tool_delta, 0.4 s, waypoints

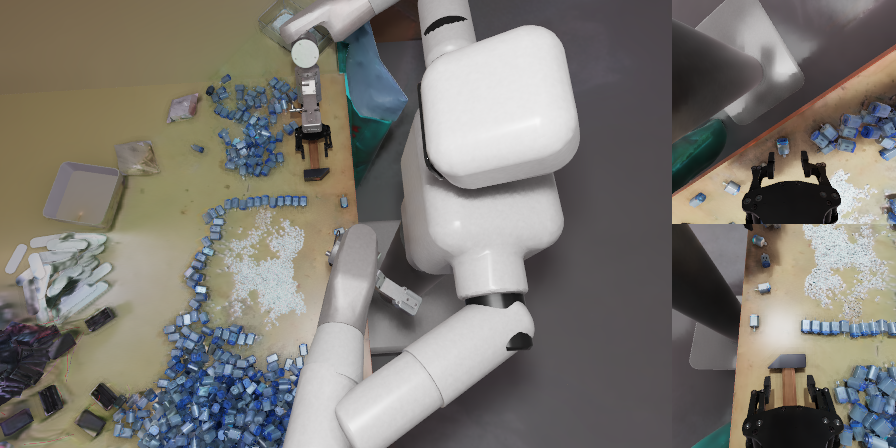R -57 1005 524, 5 82 -57, -100 0 -10, 52. L 38 1022 183, 3 100 -1, -48 0 -88, 38. Camera 1080, 0 95 31, 100 0 0

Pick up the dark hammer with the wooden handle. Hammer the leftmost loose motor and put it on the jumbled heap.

R467502531500500500494 L490495538500491489499
